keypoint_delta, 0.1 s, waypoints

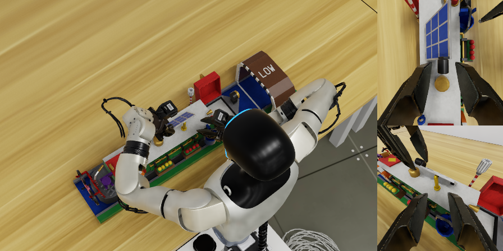R 38 1402 742, -84 42 33, 34 -5 94, 29. L -56 1399 735, 43 85 30, 57 -1 -82, 32. Camera 1554, 0 88 47, 100 0 0

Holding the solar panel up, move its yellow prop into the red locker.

R472518499503497519506501508 L501500499501500498496500505
